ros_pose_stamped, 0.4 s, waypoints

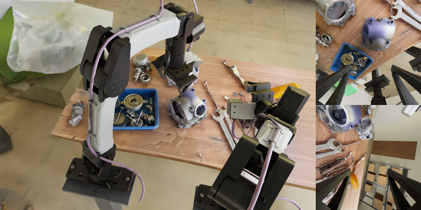R 298 -201 180, 82 42 -38, 34 16 93, 79. L 296 35 181, -1 0 -100, -63 -78 1, 89. Camera -307 -51 829, 61 14 -78, 22 -98 0
right_pose: {position: {x: 0.2976, y: -0.2006, z: 0.1800}, orientation: {x: 0.436, y: 0.707, z: 0.477, w: 0.288}}
right_gripper: {position: 0.0790}
left_pose: {position: {x: 0.2961, y: 0.0346, z: 0.1812}, orientation: {x: 0.943, y: -0.333, z: -0.007, w: 0.002}}
left_gripper: {position: 0.0887}

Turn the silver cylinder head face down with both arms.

finished: true
